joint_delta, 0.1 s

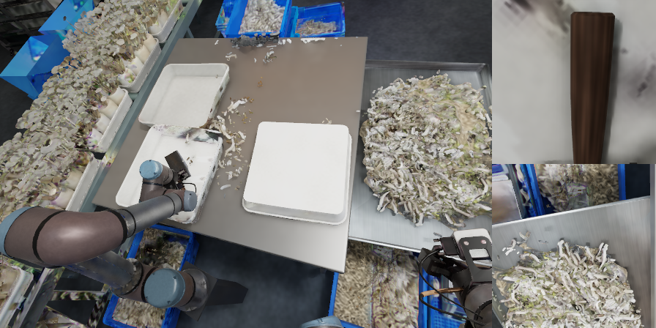R joints 46 -127 109 -95 -70 -40, 378 -357 441, 51 -1 -86, -2 100 -2, 88. L joints 108 -79 137 -162 -79 -36, 371 614 25, 18 25 -95, -83 56 0, 55. Camera 196 -136 1058, 31 40 -86, 44 -86 -24

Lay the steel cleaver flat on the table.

L500501500499500500496
